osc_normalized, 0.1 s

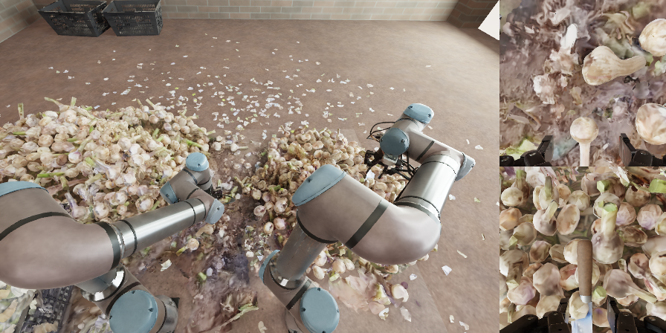R 479 -595 237, -1 0 -100, 57 82 0, 45. L 430 119 67, 0 0 -100, -33 94 0, 74. Camera -67 -54 964, 63 -2 -78, -2 -100 1

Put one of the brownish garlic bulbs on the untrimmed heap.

[0.000, 0.000, 0.000, 0.000, 0.000, 0.000, -0.01, 0.000, -0.001, -0.039, 0.000, 0.000, 0.000, -0.81]
